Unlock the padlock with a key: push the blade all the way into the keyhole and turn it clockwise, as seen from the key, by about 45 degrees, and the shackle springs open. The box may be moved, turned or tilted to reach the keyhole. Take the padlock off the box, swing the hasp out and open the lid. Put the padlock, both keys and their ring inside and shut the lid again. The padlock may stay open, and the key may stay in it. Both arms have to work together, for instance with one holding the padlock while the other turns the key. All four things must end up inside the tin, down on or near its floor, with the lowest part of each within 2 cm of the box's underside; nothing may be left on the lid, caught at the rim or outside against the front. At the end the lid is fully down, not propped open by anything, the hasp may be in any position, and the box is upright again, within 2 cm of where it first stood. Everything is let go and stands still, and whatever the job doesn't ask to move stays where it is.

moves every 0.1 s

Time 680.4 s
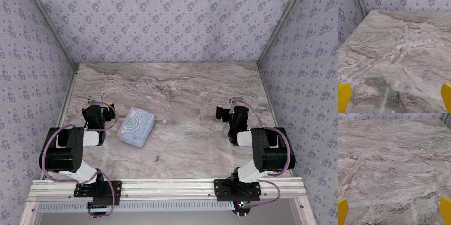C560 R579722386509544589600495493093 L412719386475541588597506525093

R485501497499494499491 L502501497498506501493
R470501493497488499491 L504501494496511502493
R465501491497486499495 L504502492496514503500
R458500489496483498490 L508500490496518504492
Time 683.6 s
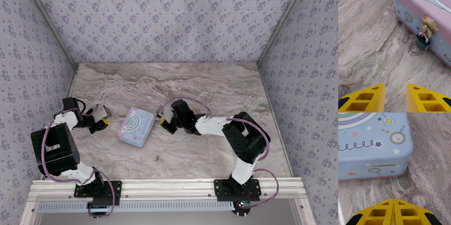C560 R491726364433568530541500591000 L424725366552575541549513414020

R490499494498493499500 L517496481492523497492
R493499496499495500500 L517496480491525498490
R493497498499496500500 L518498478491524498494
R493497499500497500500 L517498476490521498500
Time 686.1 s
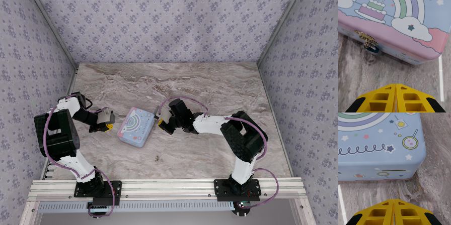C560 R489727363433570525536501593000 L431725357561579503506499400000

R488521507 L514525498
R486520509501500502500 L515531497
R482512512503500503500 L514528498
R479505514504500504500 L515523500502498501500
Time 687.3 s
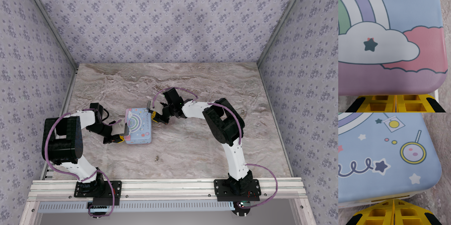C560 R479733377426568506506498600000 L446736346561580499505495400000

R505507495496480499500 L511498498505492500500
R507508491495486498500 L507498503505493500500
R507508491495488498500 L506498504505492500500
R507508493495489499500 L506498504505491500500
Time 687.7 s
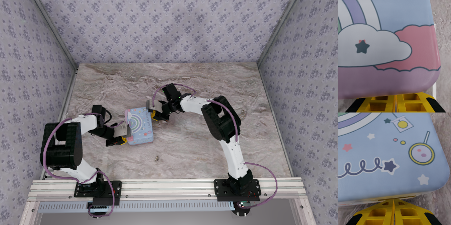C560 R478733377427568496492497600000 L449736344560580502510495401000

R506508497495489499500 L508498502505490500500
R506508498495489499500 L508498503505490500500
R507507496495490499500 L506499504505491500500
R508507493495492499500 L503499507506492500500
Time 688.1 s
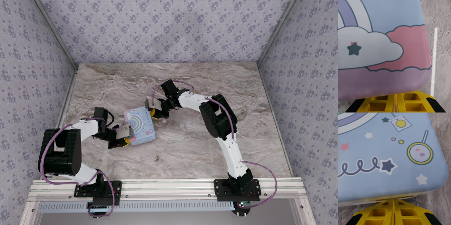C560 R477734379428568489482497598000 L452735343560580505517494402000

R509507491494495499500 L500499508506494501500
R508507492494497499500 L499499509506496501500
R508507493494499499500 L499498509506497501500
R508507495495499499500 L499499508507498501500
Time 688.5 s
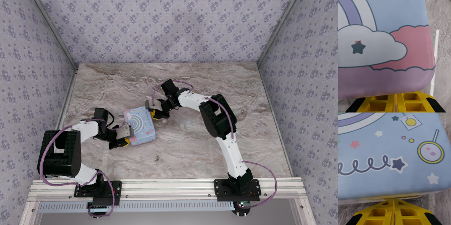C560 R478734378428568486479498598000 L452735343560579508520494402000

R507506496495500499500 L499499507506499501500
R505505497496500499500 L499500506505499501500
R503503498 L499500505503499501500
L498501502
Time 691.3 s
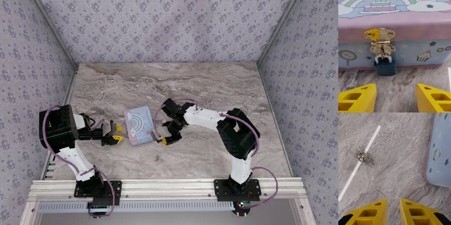C560 R495729340457587477451499587012 L442735354586545523526501403041

R506498478503501490500 L503494512501497491500
R505497478503501491500 L502495508500498492500
R504496478503500492500 L502496506499498493500
R505495483504500493500 L502497505499499494500
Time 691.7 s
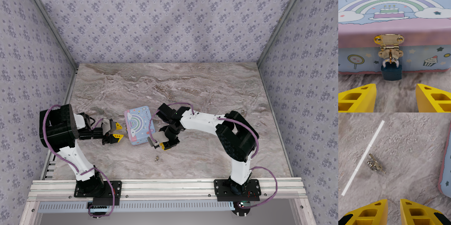C560 R494729334462590477450501586012 L442735356587541525527501404041

R506494487504501494500 L501498504499499495500
R506494489504501495500 L501498503500499497500
R505493489504501495500 L501498501
R505492489504501496500
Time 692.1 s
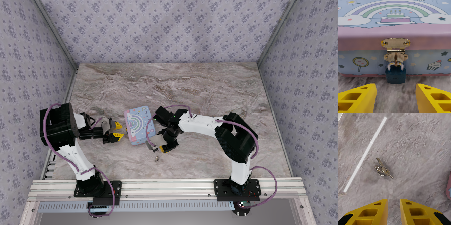C560 R493730331466591477449502586012 L443734357589538526528500404041

R504491490504501496500
R505491493504501497500
R506491496503502498500
R506491498503502498500
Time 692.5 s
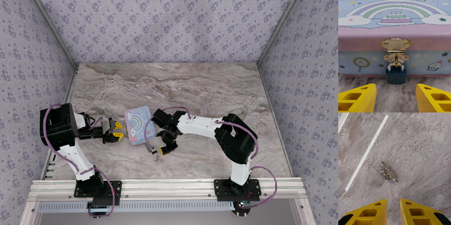C560 R493730329468592477448503585012 L443734357589538526529499404041

R506491499503502498500
R506491499504502499500
R505491499504501499500
R504492499503501499500
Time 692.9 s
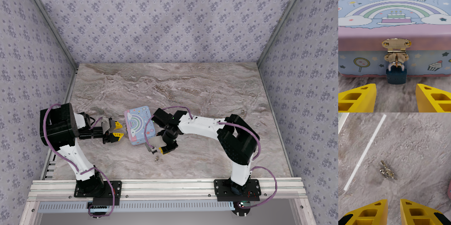C560 R493727330467592479449501586012 L443734357589538526528500404041

R505498497
R505503498
R504504498
R503503498
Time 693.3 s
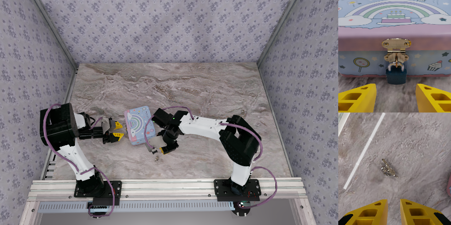C560 R494727329468593481450501586013 L443734357589538526528500404041

R502502498
hold
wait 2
R496503496504494497500
R493506492508488493500
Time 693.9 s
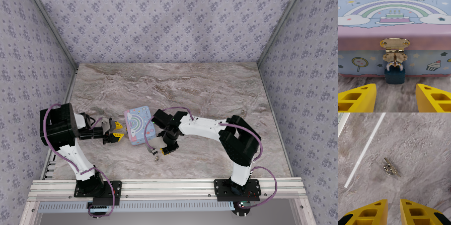C560 R494727328471594481448501585013 L443734357589538526528499404041

R489508489511483490500
R487509492514481488500
R487513496515481487500
R490515497515481485500
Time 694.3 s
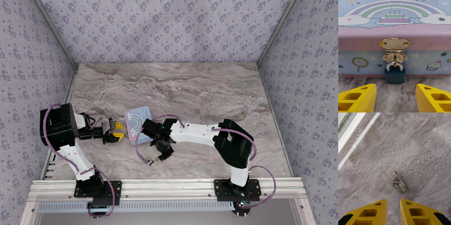C560 R490728322482598488433497574013 L443734357589538526528499404041

R491516498515480484500
R491515498515480485500
R495512501511486488500
R497512502510487489505
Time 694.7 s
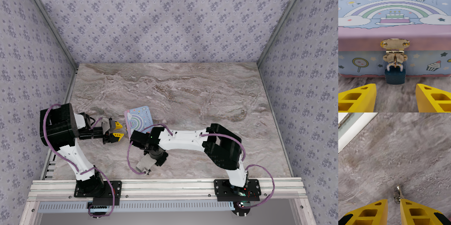C560 R487731319495600498420497560014 L443734357589538526528500404041

R497511504509489490505
R495512503509488490500
R496511502507490491500
R497512503506492492500
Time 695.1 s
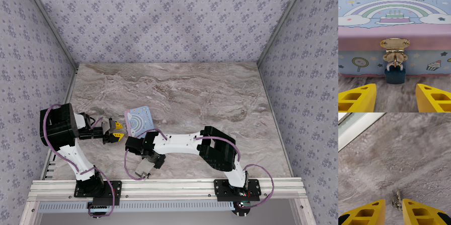C560 R485733318500600505415498552017 L443734357589538526528499404041

R498513505506492492500
R497514505506492492500
R497514504505492493500
R498512504504494494500
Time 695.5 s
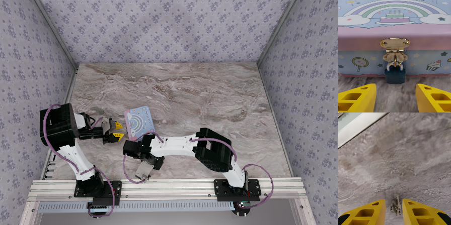C560 R485735318504599510412499548017 L443734357589538526528500404041

R499509505503496495500
R498508505502497496500
R498508505502497496500
R498508504501498496500
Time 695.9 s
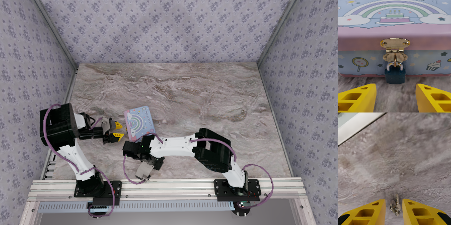C560 R485735318505599511411499546017 L443734357589538526528500404041

R498508504501498496500
R499507503501498497500
R501504502
hold
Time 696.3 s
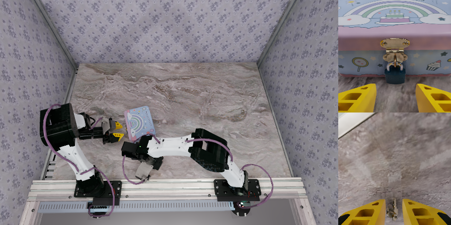C560 R484737319507599512411501545017 L443734357589538526528500404041

hold
hold
R501503502500501500500 L504503501
R502506504 L508505502
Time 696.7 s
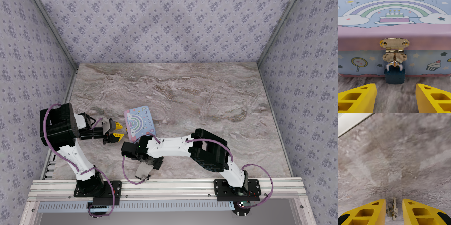C560 R484737319508599512410502544017 L443735357589539526528499404041

R502506504500502500500 L508505503
R502507504 L507504506500499500495
R501508503 L505503508501498500495
R501508503 L506503507
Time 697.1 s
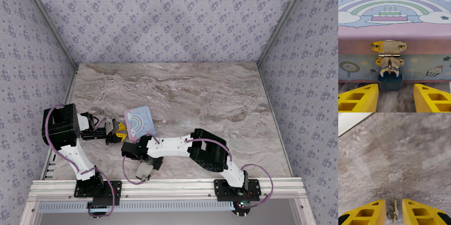C560 R485738319509599512410502544017 L446736357589539525528498404036

R501507503 L504502507
R500508503 L504501508
R500510504 L505501508
R500510503 L504501506
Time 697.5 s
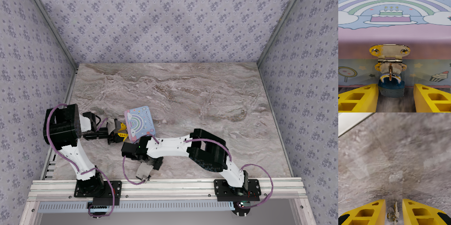C560 R485738319509599512410503544017 L448737357589539525528497404036

R500508504 L502500505
R500507504 L499499506
R501507503 L499499504
R501507503 L500499503
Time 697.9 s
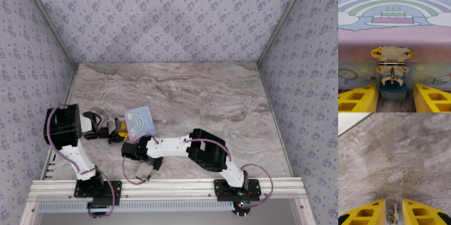C560 R485739319509599512410503544017 L449737358589539526529497404036

R501507503 L500499503
R501505503 L500500503
R500503503500502501495 L500500502501500500495
R500503503500502501495 L500500501501500500495
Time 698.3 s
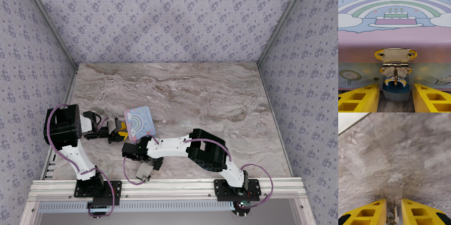C560 R485740319508599512410502544014 L448737359588539527529499404033

R500503503500501501495 L500500500500500500494
R502503502500501501495 L500500500500500500494
R502502502499501500495 L500500499500500500494
R504503501499501500495 L500500500500500500494
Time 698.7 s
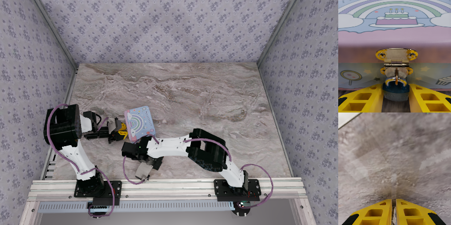C560 R484740320507599513411500545003 L448737359588539527529499404025

R505503500 L500500499500500500494
R504503500 L500500500500500500495
R504502500 L500500500500500500495
R504502500 L500500499500500500507
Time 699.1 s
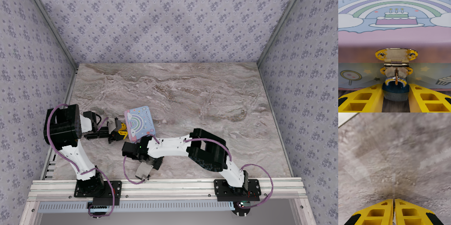C560 R484740320506599513411500545002 L448737359588539527529499404025

R504502500
R504502500
R504502500
R504502500
R504502500
R504502500
R504502500
R504502500
R504502500
R504502500
R504502500
R504502500
R504502500
R504500500
R504497500
R505492501
R506486502
R508479503
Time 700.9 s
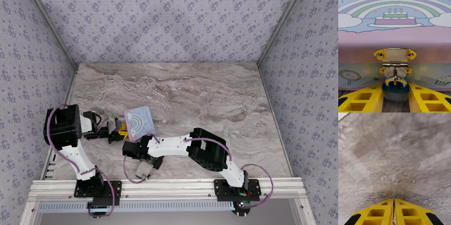C560 R484740321507599512411500546002 L449737359588539527529499404025

R508472503
R507465502
R504458502
R500459501
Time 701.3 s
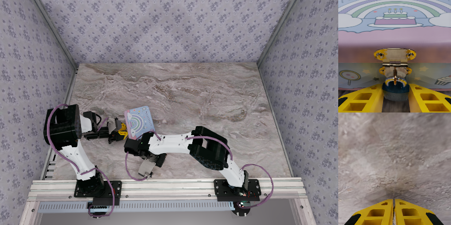C560 R488737322511599511412505547002 L449737359588539527529499404025

R496464500501499504500
R496470498500499503500
R496474498500499503500
R495475498500499503500
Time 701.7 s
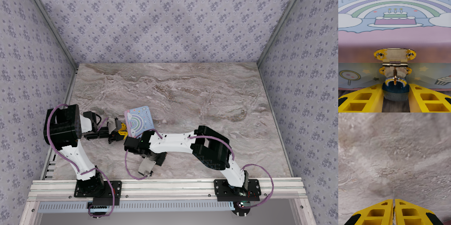C560 R488735323511599511412505547002 L449737359588539527529499404025

R495476499501499504500
R495478499501499504500
R497484498
R498493498
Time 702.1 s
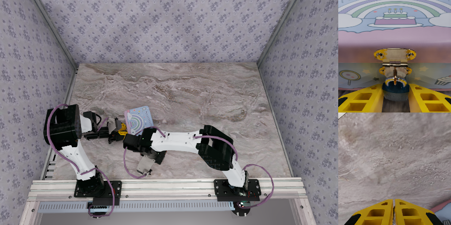C560 R487728323507599512411501546002 L449737359588539527529499404025

hold
R500503499
R500503500
R499503500
R499503500
R499503500
R499503500
R499503500
R499503500
R499503500
R506495508501503507500 L501494501499500503500
